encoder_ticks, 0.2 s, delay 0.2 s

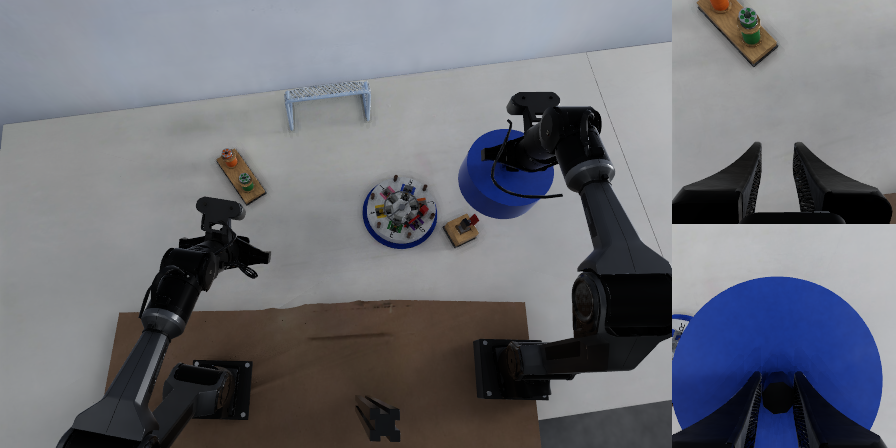R joints -4 92 -73 3 58 -2, 361 -311 210, 28 0 -96, -6 -100 -1, 21. L joints -6 66 -38 -1 40 1, 256 228 142, 43 -11 -90, -24 -97 0, 24. Camera -11 44 991, 33 -1 -95, -7 -100 -1
2001,3089,1222,2076,2708,2028,21,1977,2798,1621,2040,2499,2055,24

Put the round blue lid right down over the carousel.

2110,3068,1222,2063,2713,2042,9,1977,2798,1621,2040,2499,2055,24
